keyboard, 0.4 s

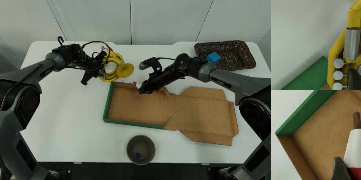R 36 607 342, -57 82 6, 64 40 65, 36. L -157 625 441, 27 92 30, 56 -40 72, 14. Camera 750, 0 87 49, 100 0 0

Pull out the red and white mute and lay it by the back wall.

R> d26 f15 s10 i7 q13 l6 x10 L> x14
